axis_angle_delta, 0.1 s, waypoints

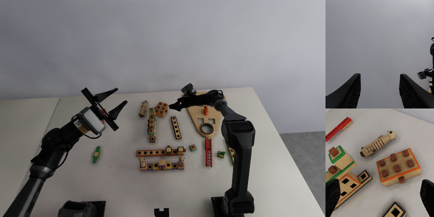R 520 -109 144, 31 79 -52, 75 -54 -38, 95. L 280 109 476, 60 -78 16, -40 -47 -79, 46. Camera -96 -35 887, 62 0 -79, -3 -100 -3

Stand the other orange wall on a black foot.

right position: 2.1 0.6 -4.2; rotation: -0.30 -0.86 0.41 19.6; gripper: 9.5
left position: 0.0 0.0 0.1; rotation: -0.12 0.93 0.34 0.4; gripper: 4.5
